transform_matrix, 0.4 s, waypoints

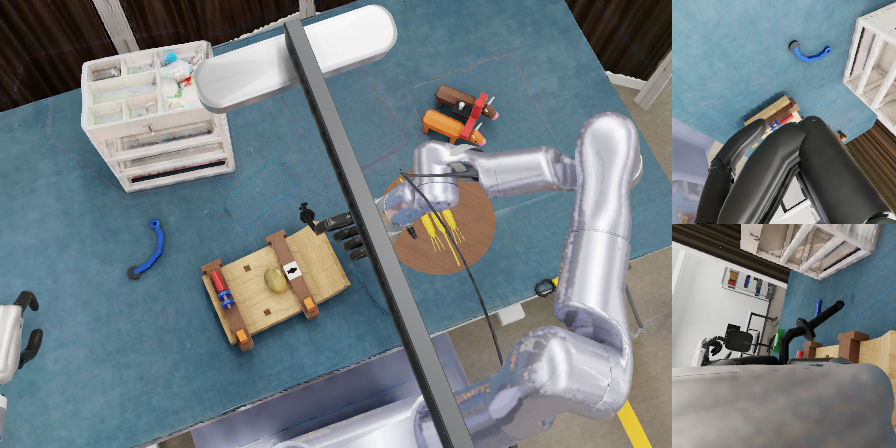R 367 -51 155, 45 88 -17, 21 -29 -93, 8, tips -11 100 105, -30 105 137, -31 74 86, -43 74 67, -58 71 57. L 357 390 215, 25 -57 -78, 86 -25 45, 28, tips 20 95 117, 44 115 141, 34 77 77, 47 83 63, 62 81 51. Camera -24 59 1262, 33 -12 -94, -35 -94 0
right matrix: 0.868 0.210 0.451 0.367 -0.385 -0.290 0.876 -0.051 0.314 -0.934 -0.171 0.155; gripper: 0.008; thumb: -0.011 0.100 0.105; index: -0.030 0.105 0.137; middle: -0.031 0.074 0.086; ring: -0.043 0.074 0.067; little: -0.058 0.071 0.057
left matrix: 0.450 0.858 0.247 0.357 0.784 -0.247 -0.570 0.390 -0.428 0.450 -0.784 0.215; gripper: 0.028; thumb: 0.020 0.095 0.117; index: 0.044 0.115 0.141; middle: 0.034 0.077 0.077; ring: 0.047 0.083 0.063; little: 0.062 0.081 0.051

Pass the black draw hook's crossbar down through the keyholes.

right matrix: 0.773 0.077 0.630 0.344 -0.600 -0.235 0.765 -0.010 0.207 -0.969 -0.136 0.166; gripper: 0.000; thumb: -0.011 0.099 0.106; index: -0.030 0.106 0.137
left matrix: 0.449 0.859 0.247 0.357 0.784 -0.246 -0.570 0.390 -0.429 0.450 -0.784 0.215; gripper: 0.031; thumb: 0.020 0.096 0.117
